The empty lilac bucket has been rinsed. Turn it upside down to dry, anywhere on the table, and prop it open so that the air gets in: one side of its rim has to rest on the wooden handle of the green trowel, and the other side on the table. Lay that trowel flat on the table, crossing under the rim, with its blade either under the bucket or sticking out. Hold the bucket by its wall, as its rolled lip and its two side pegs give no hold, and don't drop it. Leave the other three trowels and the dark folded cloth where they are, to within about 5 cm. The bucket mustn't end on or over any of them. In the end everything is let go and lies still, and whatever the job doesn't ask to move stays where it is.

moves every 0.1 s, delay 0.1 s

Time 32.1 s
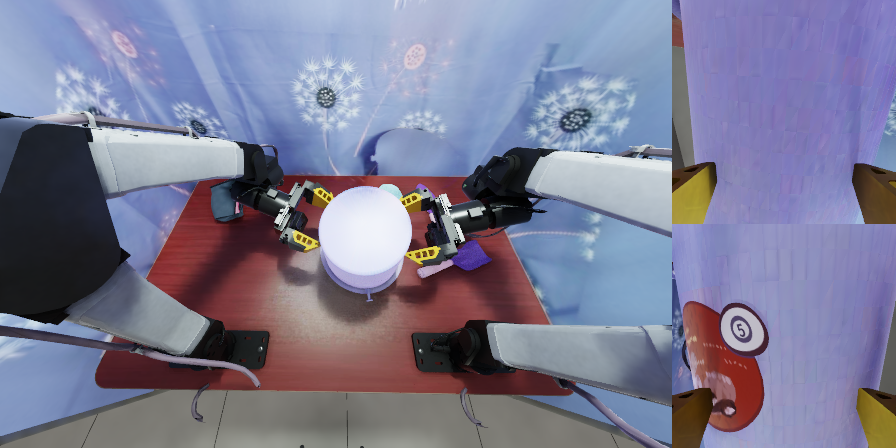C559 R533585293408538497509514401085 L497587298591525468536489593082

R493489499499503510500 L511485497497501492500
R493489499499503511500 L511485498498501492500
R493489500500503510500 L511484498498501492500
R494496500500503512500 L511489497497501495500
R495502500499503513500 L511494496497501497500
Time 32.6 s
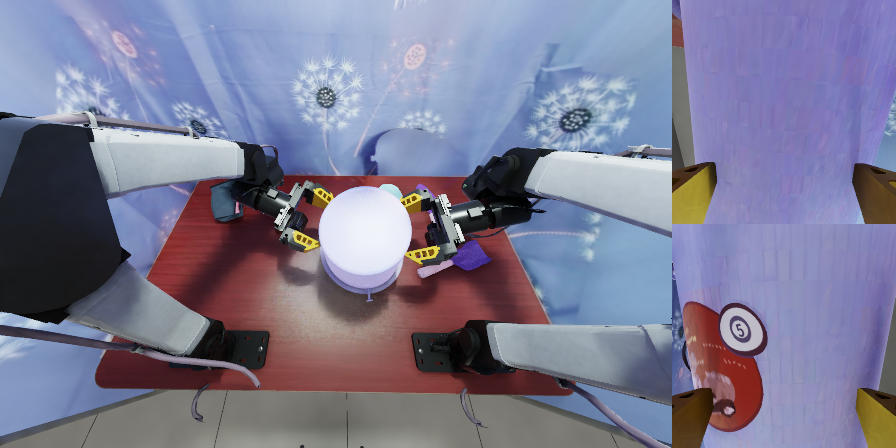C559 R533586293408538497509513401084 L497587297591525467536489593082

R496508500498503514500 L510497494495500500500
R495509499499503515500 L509498492494500502500
R494502499501503514500 L508492493494500500500
R494500500503504512500 L508491494496500499500
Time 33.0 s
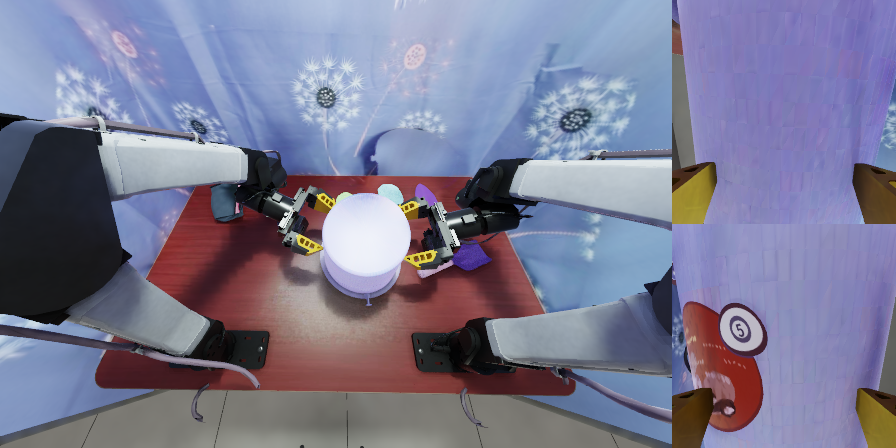C559 R533591293406534494509507401084 L498591297590529467537494593082

R495500501504504511500 L508492495498500498500
R495501500503504511500 L507494494
R494498500503504510500 L507490494498500497500
R494497501503504509500 L507490495499501497500
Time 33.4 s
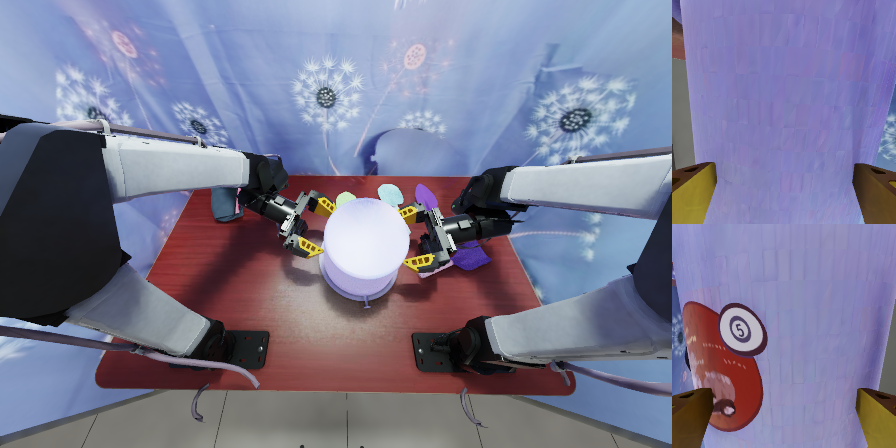C559 R533595293405531494509508401084 L498594296589531467536496593082

R495498500502504508500 L507492496498501497500
R495500500501503508500 L507494495498501497500
R495502499501503507500 L506497495498501497500
R495503499500503506500 L506499495498501497500
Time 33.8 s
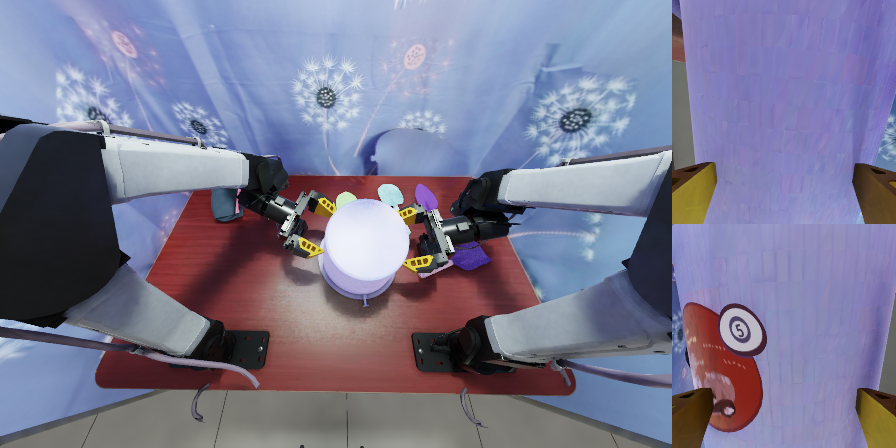C559 R533596293405530495509509401084 L498594297589531467536496593082

R494501498501503506500 L506499495499502498500
R494500497501502506508 L506499495
R494500497501502506500 L506499495
R494500498501502506500 L506499495
